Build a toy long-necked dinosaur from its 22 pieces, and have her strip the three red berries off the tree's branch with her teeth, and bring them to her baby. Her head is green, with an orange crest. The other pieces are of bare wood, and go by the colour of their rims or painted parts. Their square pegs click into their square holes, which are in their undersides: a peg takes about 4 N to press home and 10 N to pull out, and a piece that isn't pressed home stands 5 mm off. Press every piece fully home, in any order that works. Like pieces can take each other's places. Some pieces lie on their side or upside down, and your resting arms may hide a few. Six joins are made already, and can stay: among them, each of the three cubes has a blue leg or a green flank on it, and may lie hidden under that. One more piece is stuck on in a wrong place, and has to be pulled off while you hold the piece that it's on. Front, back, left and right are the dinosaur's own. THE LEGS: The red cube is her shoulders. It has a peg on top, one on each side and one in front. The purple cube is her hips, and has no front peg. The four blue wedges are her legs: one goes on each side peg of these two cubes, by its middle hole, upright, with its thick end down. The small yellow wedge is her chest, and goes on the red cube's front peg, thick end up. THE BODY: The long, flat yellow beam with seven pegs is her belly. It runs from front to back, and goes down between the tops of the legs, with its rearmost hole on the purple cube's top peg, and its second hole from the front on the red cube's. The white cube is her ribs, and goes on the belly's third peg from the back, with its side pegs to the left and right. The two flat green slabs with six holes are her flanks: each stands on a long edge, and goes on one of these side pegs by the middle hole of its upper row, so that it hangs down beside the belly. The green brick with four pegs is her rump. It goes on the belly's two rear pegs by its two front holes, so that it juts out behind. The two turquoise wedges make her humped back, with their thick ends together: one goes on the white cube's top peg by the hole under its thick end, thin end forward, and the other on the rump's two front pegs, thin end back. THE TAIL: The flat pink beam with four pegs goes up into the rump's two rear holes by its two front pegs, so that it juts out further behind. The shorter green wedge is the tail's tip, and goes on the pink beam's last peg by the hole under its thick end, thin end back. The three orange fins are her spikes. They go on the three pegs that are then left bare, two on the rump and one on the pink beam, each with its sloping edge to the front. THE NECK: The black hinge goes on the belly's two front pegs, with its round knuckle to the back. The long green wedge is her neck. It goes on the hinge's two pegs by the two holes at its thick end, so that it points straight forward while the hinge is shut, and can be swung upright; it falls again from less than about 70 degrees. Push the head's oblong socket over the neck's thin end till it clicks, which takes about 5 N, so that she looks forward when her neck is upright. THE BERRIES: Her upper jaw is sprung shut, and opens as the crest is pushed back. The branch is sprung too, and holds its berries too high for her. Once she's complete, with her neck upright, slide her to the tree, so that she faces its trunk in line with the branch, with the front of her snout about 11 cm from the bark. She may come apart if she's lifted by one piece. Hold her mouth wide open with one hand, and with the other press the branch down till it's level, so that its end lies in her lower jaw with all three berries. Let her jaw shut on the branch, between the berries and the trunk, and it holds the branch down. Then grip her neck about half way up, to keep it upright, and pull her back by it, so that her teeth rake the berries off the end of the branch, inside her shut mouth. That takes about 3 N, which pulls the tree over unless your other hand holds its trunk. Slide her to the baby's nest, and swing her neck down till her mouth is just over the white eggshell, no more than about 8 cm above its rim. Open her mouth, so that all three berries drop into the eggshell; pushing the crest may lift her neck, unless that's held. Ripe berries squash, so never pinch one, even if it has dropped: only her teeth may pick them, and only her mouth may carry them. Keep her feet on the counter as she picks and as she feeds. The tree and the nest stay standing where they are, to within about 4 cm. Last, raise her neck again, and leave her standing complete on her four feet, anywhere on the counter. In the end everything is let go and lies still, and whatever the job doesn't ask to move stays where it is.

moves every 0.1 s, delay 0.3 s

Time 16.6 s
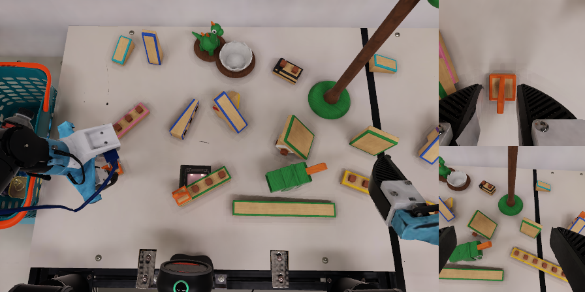C573 R564596275496566575600499506094 L440670286518598513544504410032

L502500500500501500467
L502500500500501500467
L502500500500501500482
L502500499500501500495
L502500499500501500495
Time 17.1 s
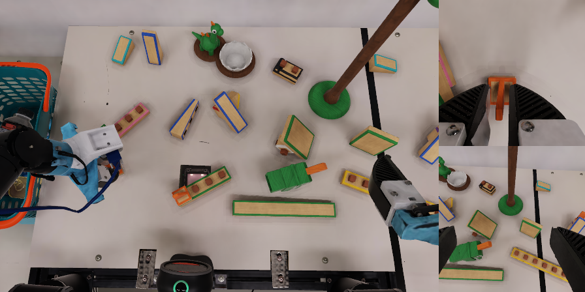C573 R564596275496566575600499506094 L440671286518597513544504410006

L502500499499501500495
L502500499
L502500499
L502500499
L502500499
L502500499
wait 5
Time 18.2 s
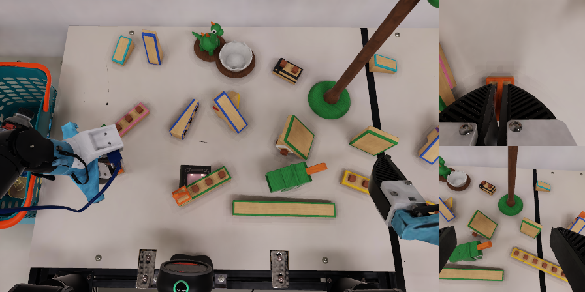C573 R564596275496566575600499506094 L440671287518597513543504410006

R490495511504496500500 L500490500
R481490522508491500500 L500481500
R484490522508493501500 L500481500
R481492527508492501500 L499476506502497502495
R475494530508489501500 L500471511503495503495
R470494531509487501500 L500468514503493504495
R467498532509486500500 L501467518503491505495
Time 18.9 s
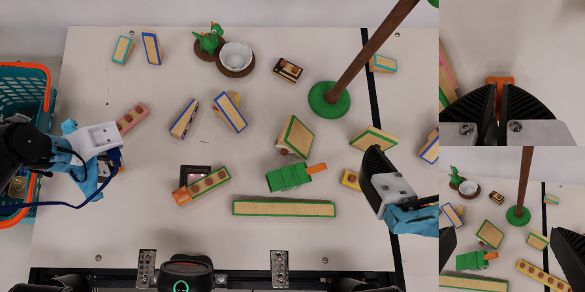C573 R558592281487559580599499516094 L441665288518598512543503410006

R466502532508486500500 L502468521503490506495
R465505533507486500500 L502468524503489506495
R475504524505490500500 L500479516502491505495
R475507522504491500500 L499486517502490505495
R472510524503490500500 L499490520502490506495
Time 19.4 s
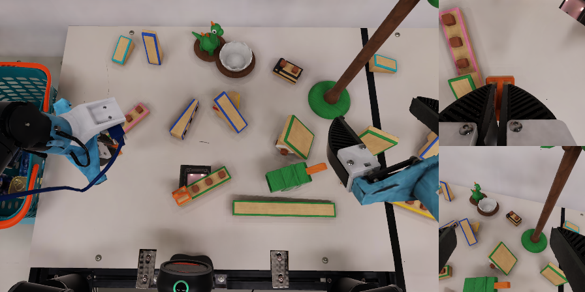C573 R547592291473551582595498533094 L444654296510598517551510415006

R467514527503488500500 L501490526503488507495
R476511520502491500500 L499491520503491505495
R475513519502491500500 L499499518503491505495
R472516520501490499500 L499506518502491505495
R467519522501489498500 L500509522503490506495
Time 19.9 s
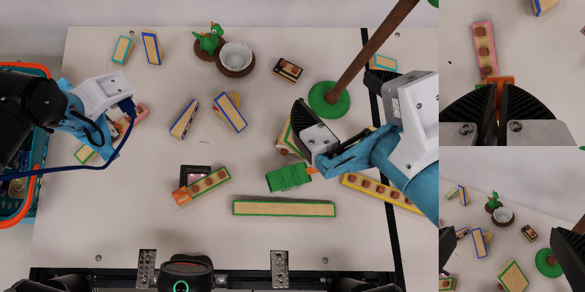C573 R536597301461548579589497546094 L445650304501598520561515422006

R476515517501492499500 L499505518503492504495
R477517515500492499500 L498499513504495502495
R474520516500491498500 L498495509504498501495
R469524519499490497500 L498494507504499500495
R477518514499493498500 L498494507504499500495
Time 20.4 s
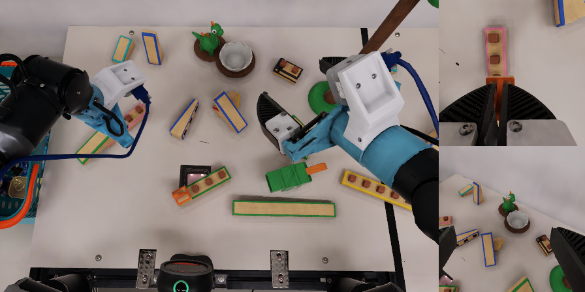C573 R524604308451549572581495558094 L446655308492598518567519428006

R477518514499493498500 L498495507504499500495
R474518515499492498500 L498495506504499500495
R469521517498490497500 L498495506504499500495
R477515513499493498500 L498495506503499500495
R476516512498493498500 L498495505503499500495
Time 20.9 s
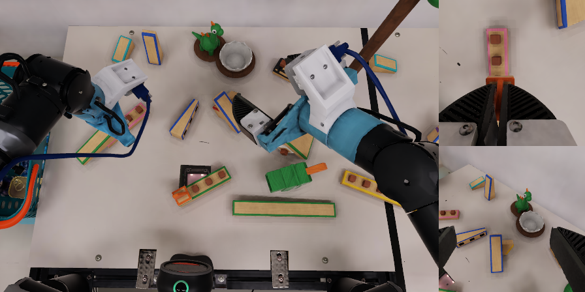C573 R515613312445553565574495567094 L446654308492598519567519428006

R473519513498492497500 L498495505503499500495
R468523514497491497500 L498495505503499500495
R477518510497493497500 L498495505503499500495
R476518509496493497500 L498495505503499500495
R472521509495492496500 L498495505
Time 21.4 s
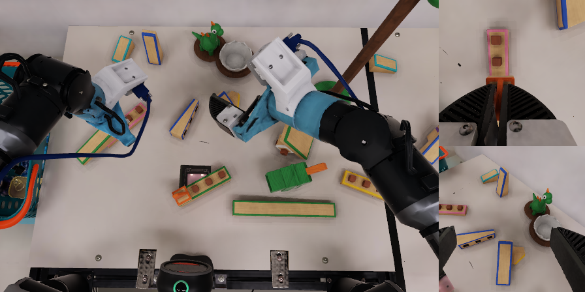C573 R504623317441558555566495575094 L446654309492598519567519428006

R469525508495490496500 L498496504
R477522504495492496500 L499496503
R480519503496493496500 L499497502
R482515503496494497500 L499497502
R483514503496494497500 L499497502
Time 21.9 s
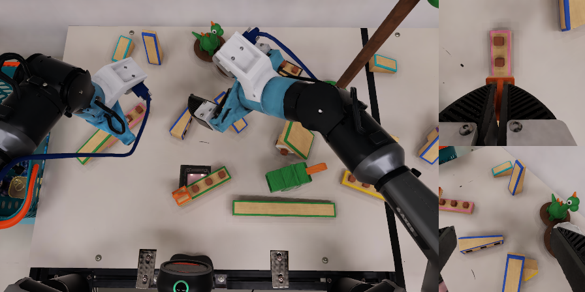C573 R494631321439564546558497581094 L446654309492598520567520429006

R485513502496495497500 L499497502
R488511501497496498500 L499497502
R490510500497497498500 L499497502
R491508500497497498500 L499497501
R491508500497497498500 L499498501
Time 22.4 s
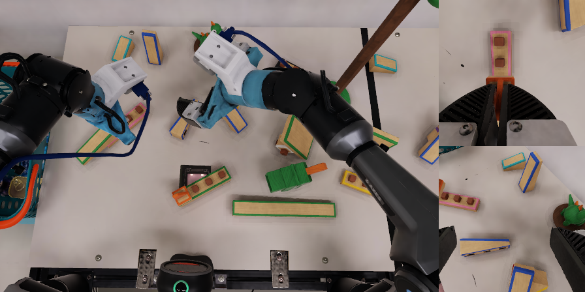C573 R487637323438568539552498586094 L446654310492598520567520429006

R492508500498497498500 L499498501
R492508500498498499500 L499498501
R494506499 L499498500
R496503499 L499498500
R498502499 L499498501
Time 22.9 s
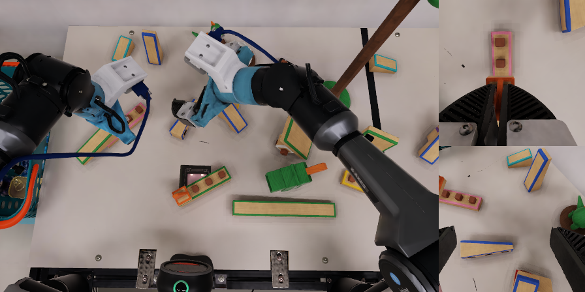C573 R485639324438570536549499587094 L446654310492598521567521429006

R498501499 L499498500
R498502499 L499498500
R498501499 L499498501
R499501499 L499498501
R499502499 L499498500
R499502498 L499498500
R499502499 L499498500
R499502499 L499498500
R499502499 L499498500
R499502499
R498502498
R499501499
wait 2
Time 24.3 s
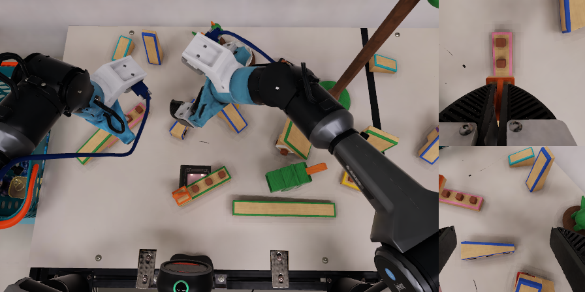C573 R484640324438571535549500587094 L446653310492597521567521429006

L499501500
L499502500501501499495
L499504500
L500506499
L500508498
L500509498
L500509498
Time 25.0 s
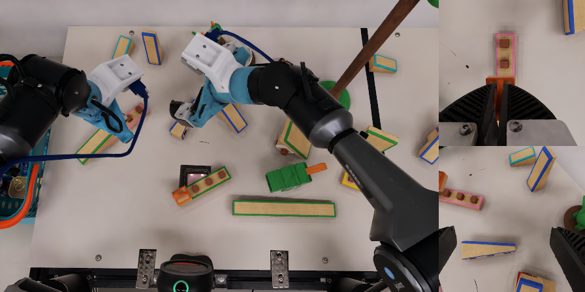C573 R484640324438571534549500587094 L445653311493597523568522430006

L501509498
L501510498
L501510498
L500511497
L500512497
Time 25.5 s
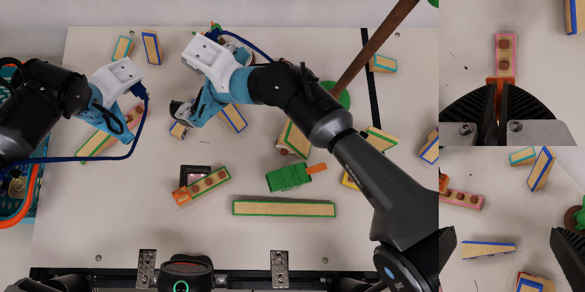C573 R484640324438571534549500587094 L445655311493597524568522430006

L500513497
L499513498
L499514498
L499514498
L499514497497501501495
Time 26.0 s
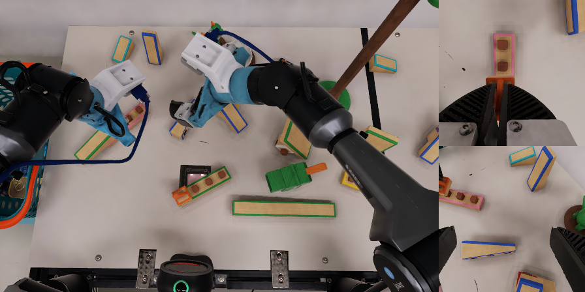C573 R484640324438571534549500587094 L445657311493597525568522430006

L499514497497501501495
L500514497
L499515497
L498514497
L497513497
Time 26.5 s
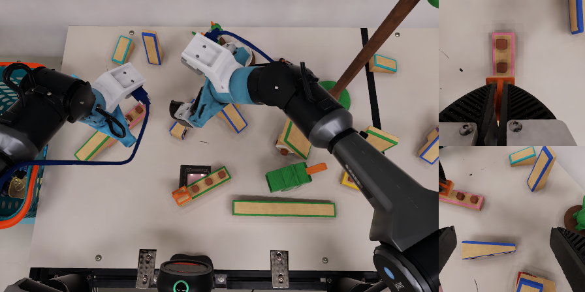C573 R484640324438571534549500587094 L445660311493597524568522430006

L497511497
L497509497
L497509497
L497509497
L496509497
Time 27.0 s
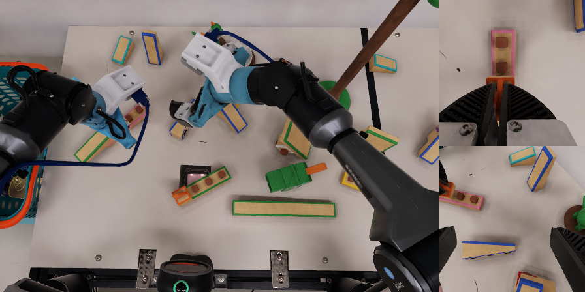C573 R484640324438571534549500587094 L444662311493597524568522430006

L496509497
L497509496
L497508496
L497508496
L497508497
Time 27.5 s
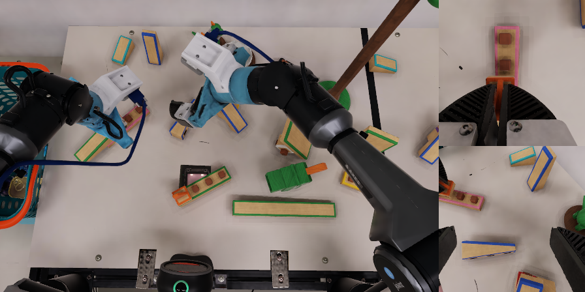C573 R484640324438571534549500587094 L442662311493597524568522430006

L497508497
L498508496
L498508496497501497495
L499508496496501493495
L500507496495501489495
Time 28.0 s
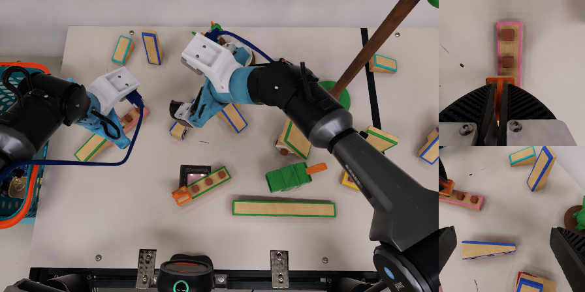C573 R484640324438571534549500587094 L440663311493597524568523430006

L500507496495501488495
L500508496495501488495
L501508495494502487495
L502512495495502491495
L504515494495502495495
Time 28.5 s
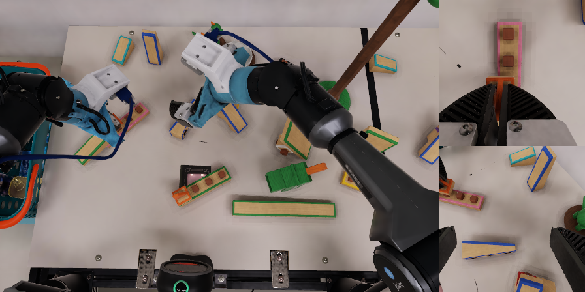C573 R484640324438571534549500587094 L439664312507597522570511430006

L505518491494501498495
L505521489493501499495
L504524487491501499495
L504527485490501499495
L504528484490501499495
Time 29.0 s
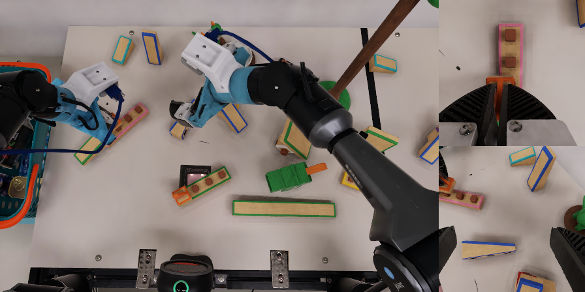C573 R484640324438571534549500587094 L439664312512597521570507429006

L504530483489501500495
L504529483489501500495
L505529483490501500495
L504529483490501500495
L504529483490501500495
L504529483490501500495
L505529483490501500495
L505521488492501499495
L505513493495501499495
L505509494496501499495
L505506494496501499495
L505507494496501499495
L505507494496501499495
L505508494496501499495
L505508494496501499495
L505508494496501499495
L505508494496501499495
L505507494496501499495
L505507494496501499495
L504507494496501499495
L504507494496501499495
L504507495496501499495
L504507494496501499495
L504507494497501499495
L504507494497501499495
L504507494497500499495
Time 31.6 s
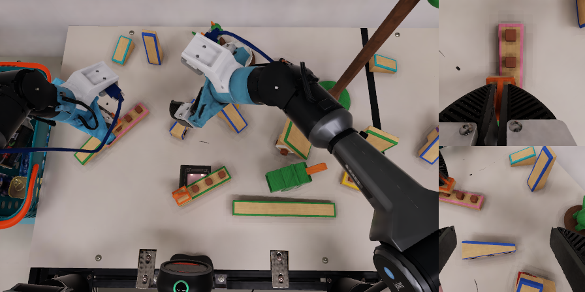C573 R484640324438571534549500587094 L439664312512597521570506429006

L504507494497500499495
L504507494497501499495
L502493497498500500495
L500479500500500500495
L507475497501500505495
L513473495502500511495
L517474493502500516495
L517475493502499517495
L509482495502499512495
L501488498502499506495
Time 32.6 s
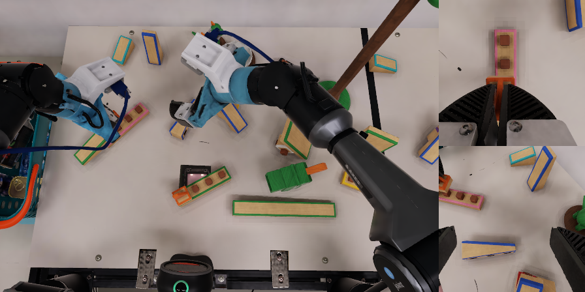C573 R484640324438571534549500587094 L443657311503598520568513428006

L497493499
L496494500
L497494500
L497494500
L497494500
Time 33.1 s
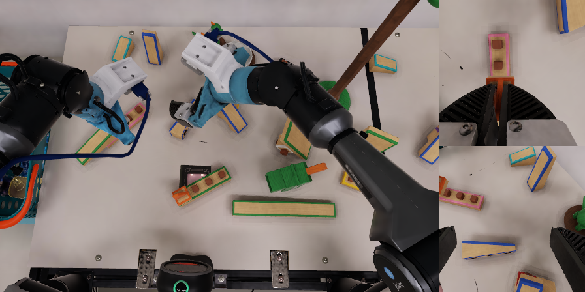C573 R484640324438571534549500587094 L446654310494598521567520428006

L497494500
L497494500
L498495500
L499496501
L499498501
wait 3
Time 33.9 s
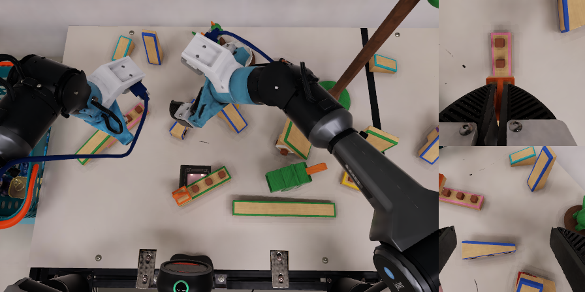C573 R484640324438571534549500587094 L446653310493597522567520429006

L499500501
L498502502500499501495
L498504501
L499506501
L500508501
L500510501
L501511501
L501512501
L501512502
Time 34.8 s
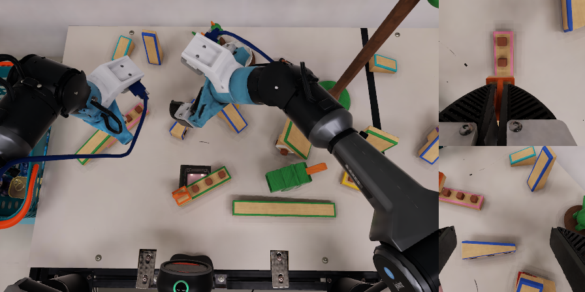C573 R484640324438571534549500587094 L445653310492597522568521429006

L501513502
L500513502
L500514501
L500514501
L499514501
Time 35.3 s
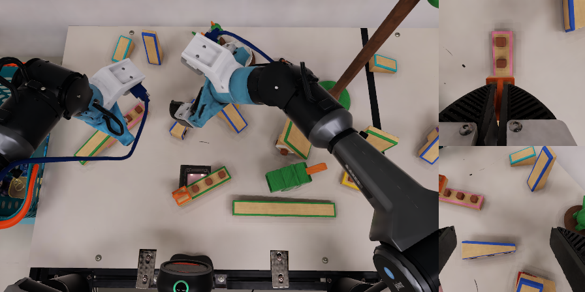C573 R484640324438571534549500587094 L445656310493597522568521429006

L499513501
L499514501
L499514502
L499514502
L499513501
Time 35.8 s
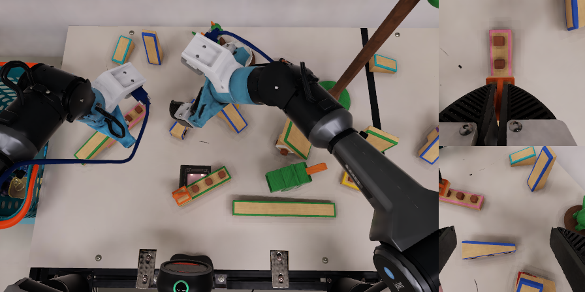C573 R484640324438571534549500587094 L445658310493597522567521429006

L499513501
L499513501
L498512501
L497510501
L497509501
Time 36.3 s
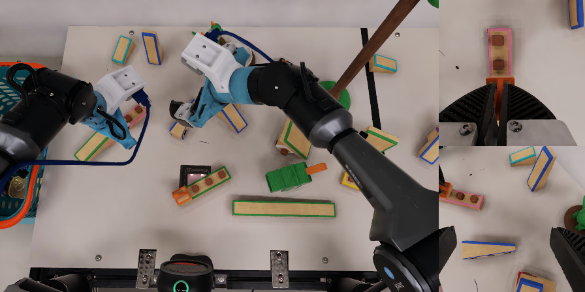C573 R484640324438571534549500587094 L444661310493597522568521429006

L497509501
L497509501
L496509500
L497508500
L497508500
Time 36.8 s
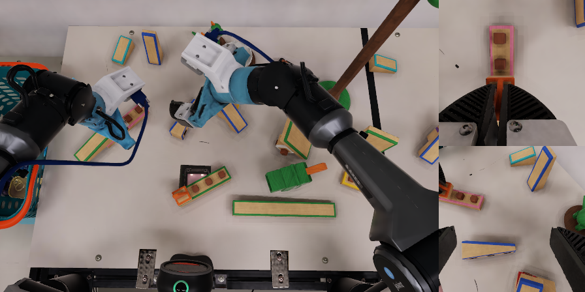C573 R484640324438571534549500587094 L443662310492597522569521430006

L498508500
L498507501
L497507501
L497507500
L497508499
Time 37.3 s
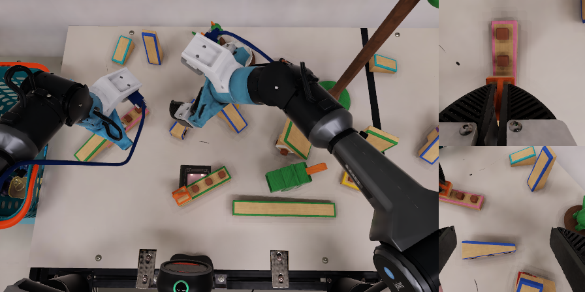C573 R484640324438571534549500587094 L441663310492597522568521430006

L498508499499501496495
L498507499498501493495
L499506499497501489495
L499507499497501488495
L500507499496501487495
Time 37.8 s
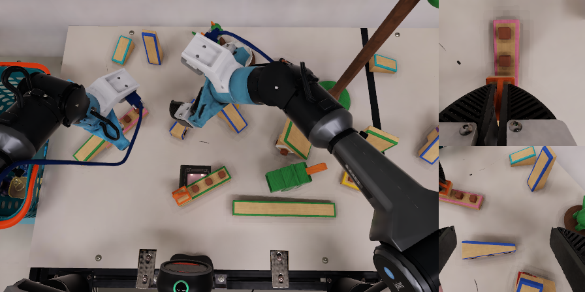C573 R484640324438571534549500587094 L440664310495597522568519430006

L500508499496501487495
L502511498497501491495
L503514498497501495495
L504518495495501498495
L503521492494500499495
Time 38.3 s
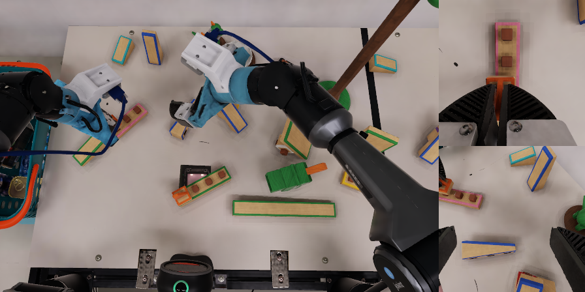C573 R484640324438571534549500587094 L439664311511597520570507429006

L502523490493500500495
L502526488492500500495
L502528487492500500495
L502530486491501500495
L502529487491501500495
L502529487491501500495
L502529487491500500495
L502529487491500500495
L502529487491500500495
L502529487491501500495
L503521492494501500495
L503512497497500500495
L503509497497500499495
L503506498498500499495
L503507498
L503507498
L503507498
L503507497
L503507497
L503507498
L503507498
L503507498
L503507498
L503507498
L503507498
L502507497
L501506497
L501506497
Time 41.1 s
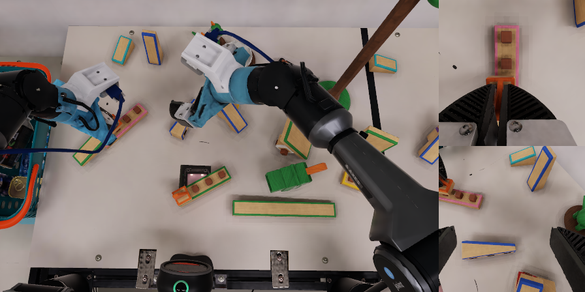C573 R484640324438571534549500587094 L440664311512597520571505429006

L501506497
L501506497
L501506497
L501506497
L501506497
L501505497
L501505498
L501505498
L501505497
L500492499
L500479500500500500495
L506474498501500506495
L511470498504500512495
L513467499506500517495
L512466500507500518495
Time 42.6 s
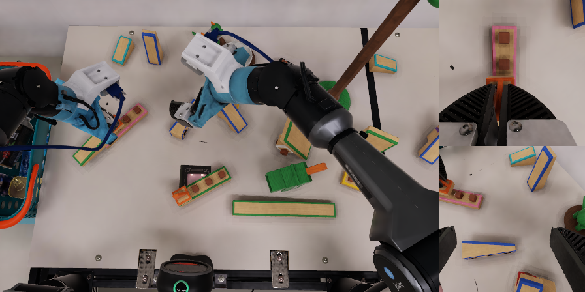C573 R484640324438571534549500587094 L441663310512598516571503429006

L506472502506499512495
L500478503505498506495
L497483504505498502495
L496485505505499501495
L497486505505500500495
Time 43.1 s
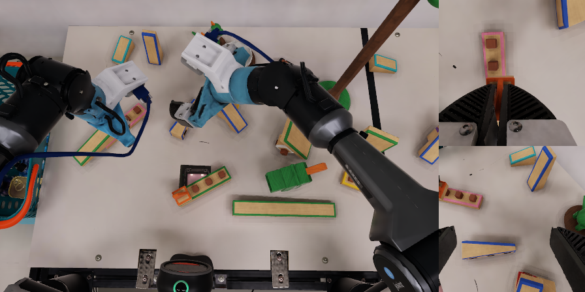C573 R484640324438571534549500587094 L446656308493598518567518428006

L498486505505500500495
L498486505505500500495
L498486505505500500495
L498486505505500500495
L498486505505500500495
L499488504504500500495
L500491503
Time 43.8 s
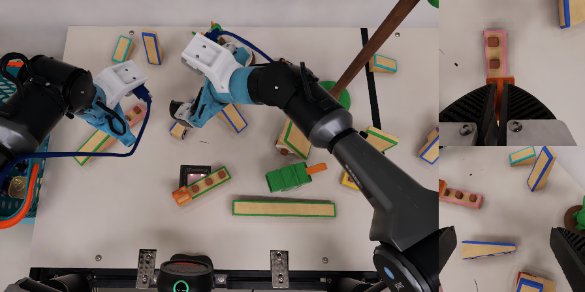C573 R484640324438571534549500587094 L445656309492598518567518428006

L500495502
L500497501
L500497501
L500498501
L500498500
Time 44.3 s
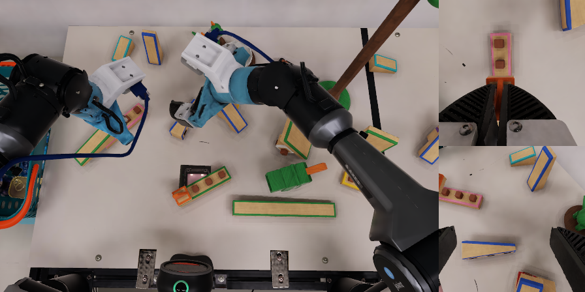C573 R484640324438571534549500587094 L445653310492597521567521429006

L500498500
L500498500
L500498500
L500498500
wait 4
L498501500
L497502500500499500495
L497504500
L497506500
L497508500
L497509501
L498509502
L498509502
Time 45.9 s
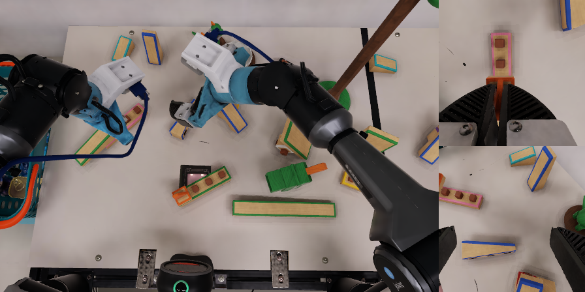C573 R484640324438571534549500587094 L445654309492597521567521429006

L498510502
L498511502
L498512502
L497512501
L497513501
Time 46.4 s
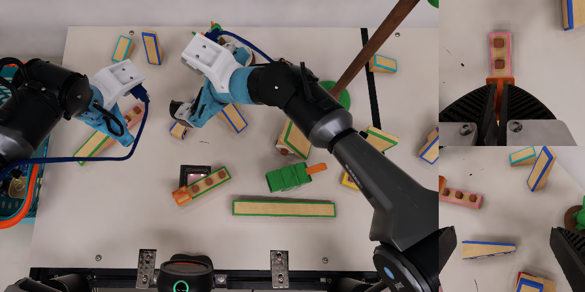C573 R484640324438571534549500587094 L445655309492597522567521429006

L497514501
L497514502
L497514502
L497514501
L497514501
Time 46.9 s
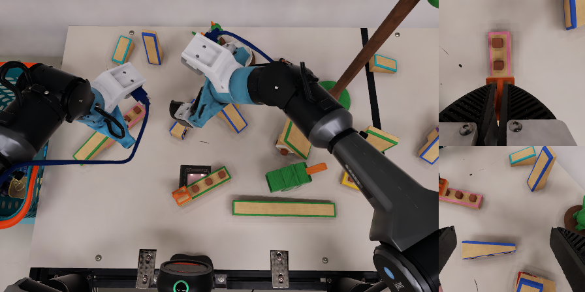C573 R484640324438571534549500587094 L445658309492597522568521429006

L497514501
L496514501
L496513501
L495512501
L495511501
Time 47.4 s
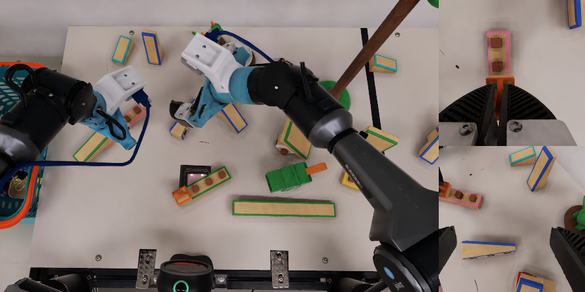C573 R484640324438571534549500587094 L444661309492597522568521430006

L494510501
L494509501
L494509500
L495509500
L495509500
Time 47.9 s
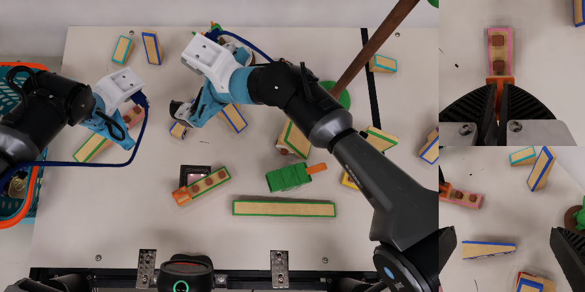C573 R484640324438571534549500587094 L443662310492597522569521430006

L495508500
L495508500
L495508500
L496508500
L496508500
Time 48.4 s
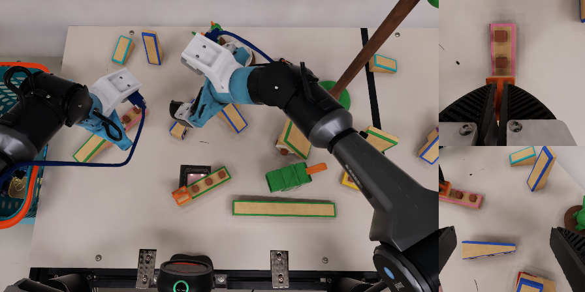C573 R484640324438571534549500587094 L441663310492597522568522430006

L495507500
L496507500499500496495
L496507500498500493495
L497507499497501489495
L498507499497501488495
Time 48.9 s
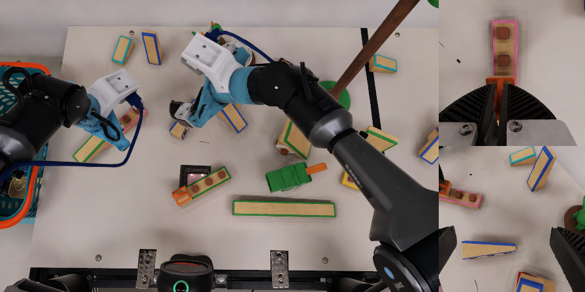C573 R484640324438571534549500587094 L440663310492597522568521430006

L498507499496501487495
L498507498496500487495
L500511498497500491495
L501515498497501495495
L502518495495501498495
